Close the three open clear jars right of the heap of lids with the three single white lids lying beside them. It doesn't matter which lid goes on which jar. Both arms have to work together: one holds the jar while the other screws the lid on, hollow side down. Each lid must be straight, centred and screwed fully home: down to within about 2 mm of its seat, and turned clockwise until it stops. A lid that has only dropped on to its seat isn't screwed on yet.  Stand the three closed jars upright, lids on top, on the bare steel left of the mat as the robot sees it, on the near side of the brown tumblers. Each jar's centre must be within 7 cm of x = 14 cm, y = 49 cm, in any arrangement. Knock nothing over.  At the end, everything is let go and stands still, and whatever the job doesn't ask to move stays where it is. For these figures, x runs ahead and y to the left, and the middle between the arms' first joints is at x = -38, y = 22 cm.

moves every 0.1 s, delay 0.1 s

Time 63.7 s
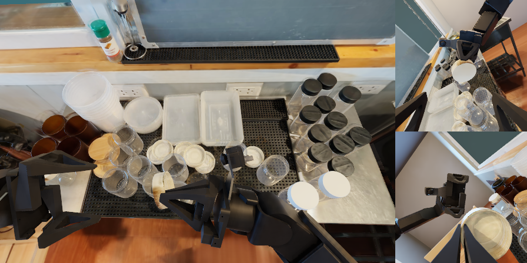C562 R484576265404480518496576564003e578567203 L463575265599512508500558419084e354569217

R492489492494503510497 L520500497
R491492493495502507497 L515502498
R491494496495502506497 L512504501
R490493493496501507497e496517495 L514503500
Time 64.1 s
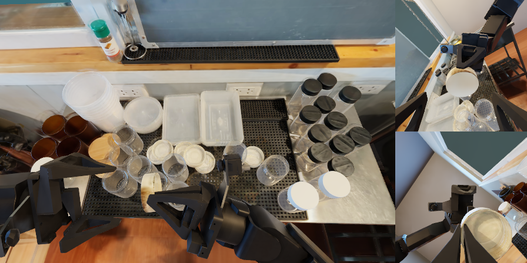C562 R481572264407472525491580559003e578570201 L470574264599510508501558419084e359571219

R490496494497501506497e496518494 L513505500
R490497494498500505497 L508505501
R487497495499499503497 L505505502
R489496496 L505505502
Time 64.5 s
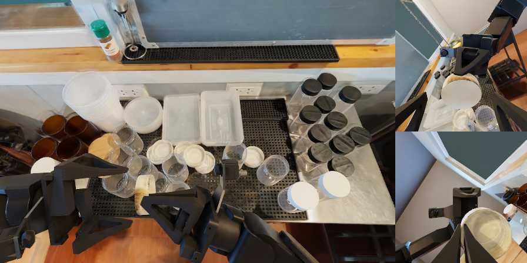C562 R479570264410468528489582557003e577573200 L474574264599510507500558419084e362573221

R487498495499499502497 L505504502
R487498495e492516499 L506504501
R489498495e493517497 L504504501
R493498496500499503497 L502504501
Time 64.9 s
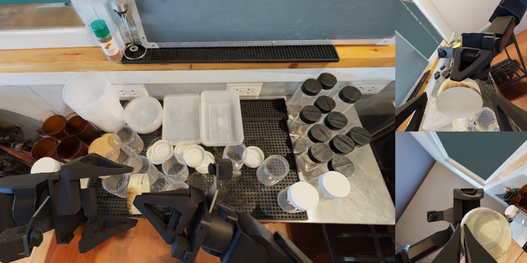C562 R477570263410468529489582556003e576575200 L476574264599510507501558419084e363573221

R495500496 L500503501
R496501497 L500503501
R496502497 L500503501
R496502497 L500503501
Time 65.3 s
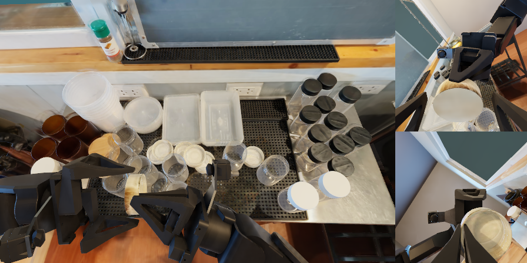C562 R476569263410467529488582556003e575577200 L476574264599510508500558419084e363573221

R496501498 L500503501
R497500498
hold
hold
